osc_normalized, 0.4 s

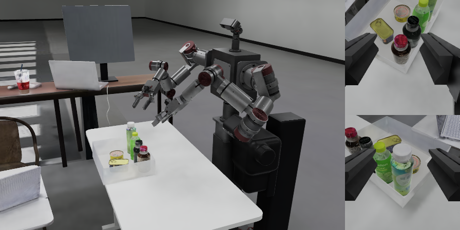R 508 -61 251, 64 58 -50, 67 -74 1, 56. L 509 308 295, 38 -60 -70, -85 -52 -1, 46. Camera 939 1676 853, -32 -88 -34, -94 34 0

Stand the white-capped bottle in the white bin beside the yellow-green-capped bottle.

done
